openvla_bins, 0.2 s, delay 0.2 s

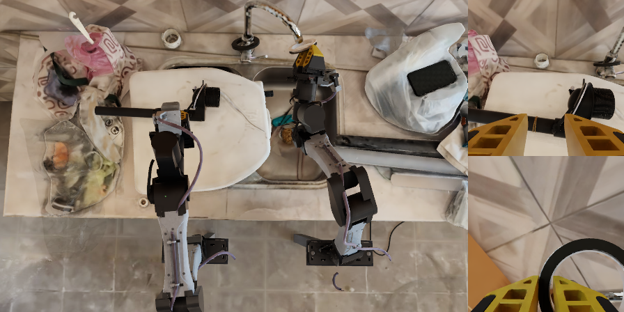R 207 -283 1096, 11 -97 -20, -50 -23 84, 9. L -157 -105 1054, -8 -79 61, 100 -8 2, 28. Camera 1343, 0 -14 -99

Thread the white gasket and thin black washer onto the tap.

126 124 121 129 127 127 0 128 128 128 128 128 128 77
